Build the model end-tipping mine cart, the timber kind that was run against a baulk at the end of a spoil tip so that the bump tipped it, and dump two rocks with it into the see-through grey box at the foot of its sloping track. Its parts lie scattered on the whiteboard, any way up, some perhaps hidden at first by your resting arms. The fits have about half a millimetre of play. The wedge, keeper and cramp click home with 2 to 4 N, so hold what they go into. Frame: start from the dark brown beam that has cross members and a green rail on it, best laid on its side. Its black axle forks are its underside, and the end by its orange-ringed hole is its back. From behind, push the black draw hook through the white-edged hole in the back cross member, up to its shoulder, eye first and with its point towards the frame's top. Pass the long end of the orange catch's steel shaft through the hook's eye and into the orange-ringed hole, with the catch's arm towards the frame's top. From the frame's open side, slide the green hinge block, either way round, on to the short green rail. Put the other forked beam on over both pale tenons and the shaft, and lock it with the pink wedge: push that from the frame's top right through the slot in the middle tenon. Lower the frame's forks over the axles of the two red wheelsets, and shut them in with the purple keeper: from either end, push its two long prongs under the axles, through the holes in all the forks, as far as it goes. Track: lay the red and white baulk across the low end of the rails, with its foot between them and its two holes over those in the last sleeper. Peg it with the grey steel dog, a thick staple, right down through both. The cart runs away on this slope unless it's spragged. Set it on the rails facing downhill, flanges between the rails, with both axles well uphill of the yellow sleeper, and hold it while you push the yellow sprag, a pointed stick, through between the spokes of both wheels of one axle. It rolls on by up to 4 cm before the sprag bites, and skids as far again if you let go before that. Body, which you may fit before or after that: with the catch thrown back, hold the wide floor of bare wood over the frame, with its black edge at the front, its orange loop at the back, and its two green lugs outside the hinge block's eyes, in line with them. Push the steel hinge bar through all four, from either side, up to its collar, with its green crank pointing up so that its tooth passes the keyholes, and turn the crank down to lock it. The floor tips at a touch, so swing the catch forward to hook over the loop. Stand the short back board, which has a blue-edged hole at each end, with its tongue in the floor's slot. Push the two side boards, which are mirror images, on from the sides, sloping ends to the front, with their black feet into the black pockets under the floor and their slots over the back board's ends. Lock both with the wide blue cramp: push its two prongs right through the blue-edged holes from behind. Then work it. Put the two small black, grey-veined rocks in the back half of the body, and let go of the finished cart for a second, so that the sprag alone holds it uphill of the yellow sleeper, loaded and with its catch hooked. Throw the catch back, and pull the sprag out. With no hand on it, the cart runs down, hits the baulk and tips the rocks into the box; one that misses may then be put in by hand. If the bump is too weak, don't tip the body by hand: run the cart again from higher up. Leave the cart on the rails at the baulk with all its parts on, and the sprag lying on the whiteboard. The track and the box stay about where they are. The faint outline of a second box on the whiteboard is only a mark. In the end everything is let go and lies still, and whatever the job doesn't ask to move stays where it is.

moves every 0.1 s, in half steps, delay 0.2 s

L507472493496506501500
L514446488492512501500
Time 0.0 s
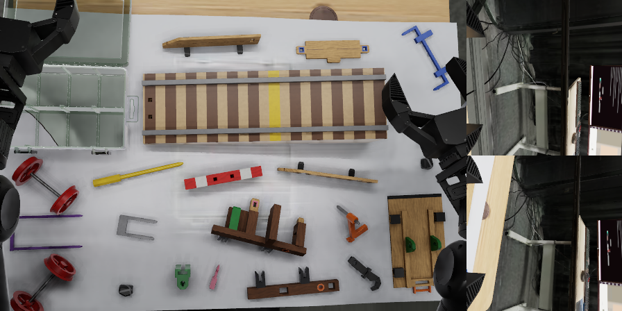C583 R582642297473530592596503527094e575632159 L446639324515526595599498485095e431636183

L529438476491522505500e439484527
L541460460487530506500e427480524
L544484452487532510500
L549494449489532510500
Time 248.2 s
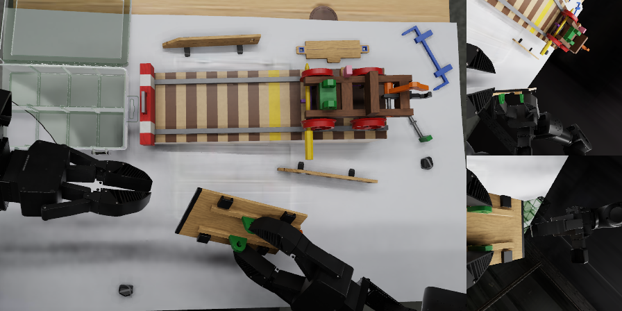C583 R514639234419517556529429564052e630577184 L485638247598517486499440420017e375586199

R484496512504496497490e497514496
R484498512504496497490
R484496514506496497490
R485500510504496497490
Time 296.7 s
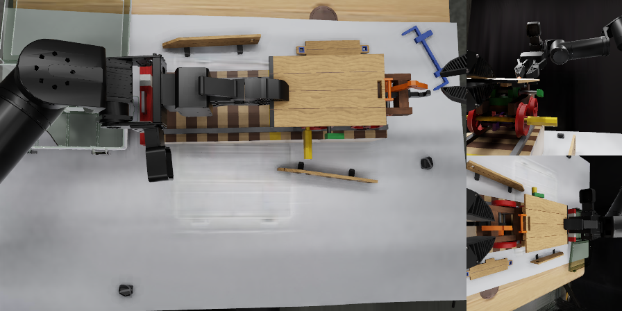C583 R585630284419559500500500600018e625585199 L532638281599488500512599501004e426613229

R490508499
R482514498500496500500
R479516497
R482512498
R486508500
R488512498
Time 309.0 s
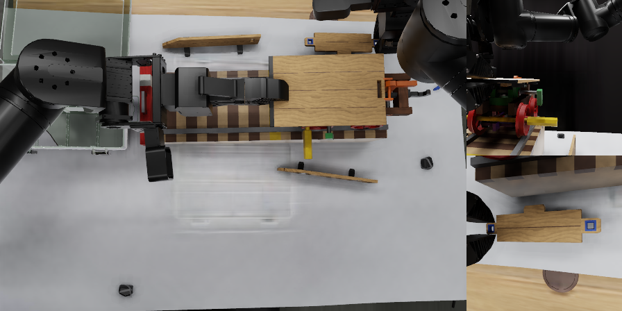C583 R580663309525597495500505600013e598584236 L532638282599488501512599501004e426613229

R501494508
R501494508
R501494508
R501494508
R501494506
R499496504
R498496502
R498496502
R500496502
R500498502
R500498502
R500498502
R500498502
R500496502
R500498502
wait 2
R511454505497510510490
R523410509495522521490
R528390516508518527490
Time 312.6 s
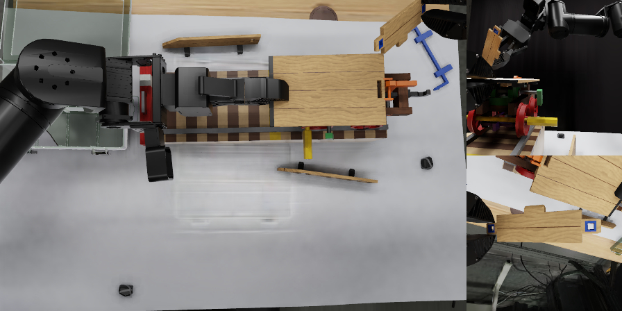C583 R575622307453576545471439574013e628569199 L532638282599488501512599501004e426613229

R490498489522476515490
R490502489522478515490
R488502489522478515490
R488502487522476515490
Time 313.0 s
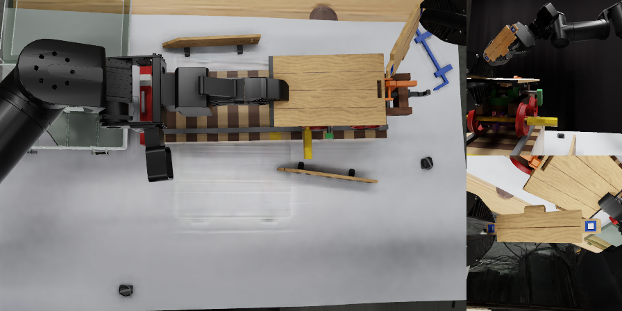C583 R572619305437561547467423555013e628570199 L532638282599488501512599501004e426613229

R488502489522476515490
R489502491521478517490
R487500494523478517490
R487504494523478517490
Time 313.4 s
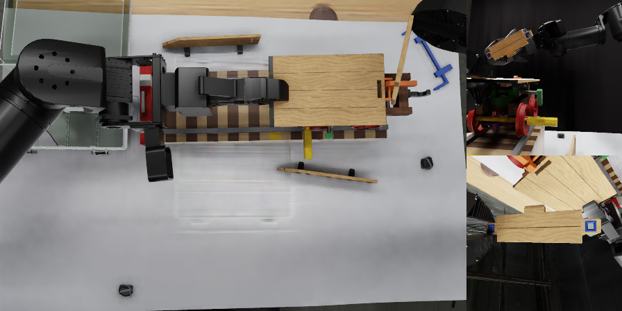C583 R569619302422545543468412534013e626575204 L532638282599488501512599501004e426613229

R487502494521478519490
R489504495516484516490
R494502499512488513490
R494502497512488511490
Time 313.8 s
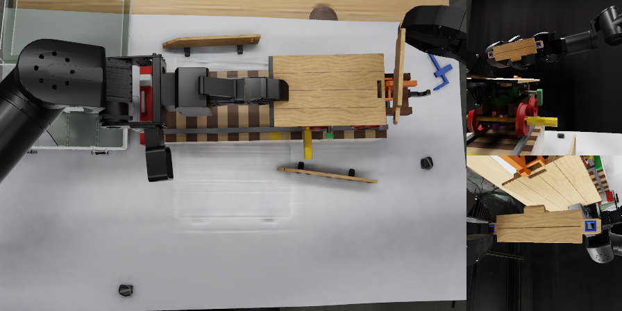C583 R566620300411529536475404515013e620580212 L532638282599488501512599501004e426613229

R490502499512490511490
R492504501510492511490
R494510499507492507490
R496510499505494505490
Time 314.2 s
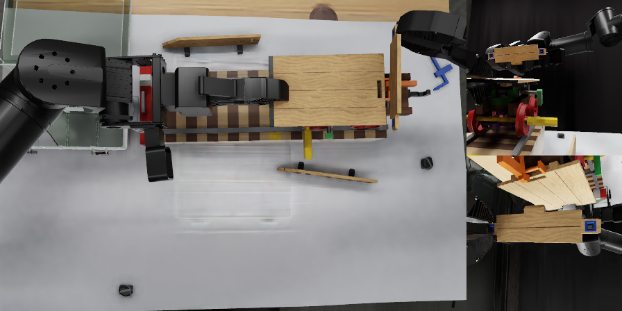C583 R564621299406518530482402505013e616582218 L532638282599488501512599501004e426613229

R496512499505496505490
R496516499505494505490
R495518497505494503490
R496510499
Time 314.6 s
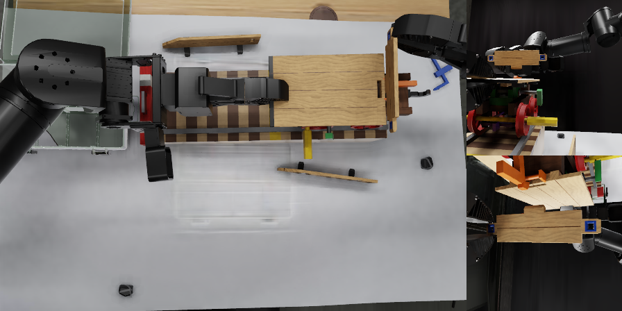C583 R564623298405514527486401501013e614583220 L532638282599488501512599501004e426613229

R500504500
R500502498
R500504498
hold
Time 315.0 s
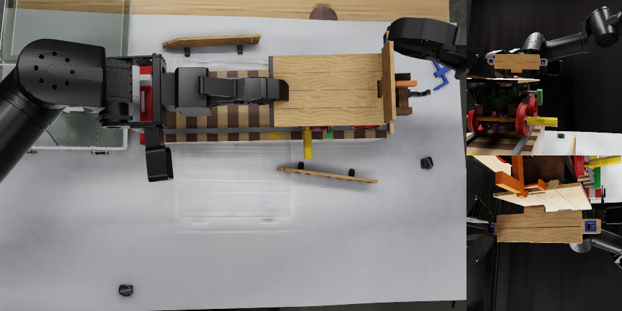C583 R563624298404513526486401500013e613584221 L532638282599488501512599501004e426613229

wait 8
R500506502500500502490
R502512502499500504490
R502512502
R503506504
R501504504
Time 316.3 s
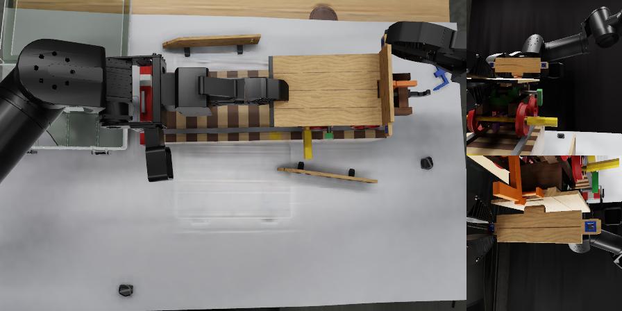C583 R564626298404512525488401500013e612585222 L532638282599488501512599501004e426613229

R501504504
R500504502
R500506502
R500508502
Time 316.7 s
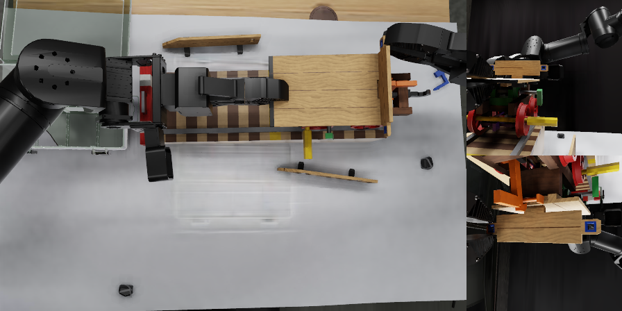C583 R564627298404511526488401500013e611585223 L532638282599488501512599501004e426613229

R502508502
R502510502e502492502
R500508500e502492502
R500504500
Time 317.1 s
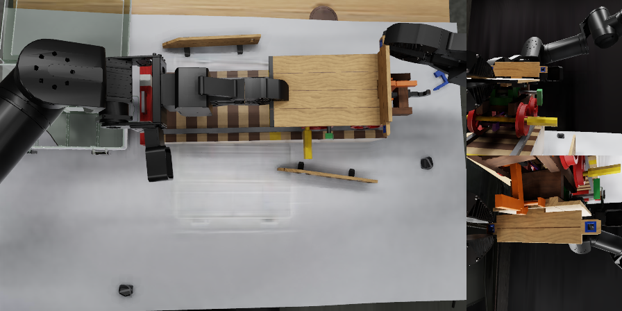C583 R564629299404510526489401500013e611585223 L532638282599488501512599501004e426613229

hold
hold
R500500500500500498514
R500500500500500498510
R500500500500500500508
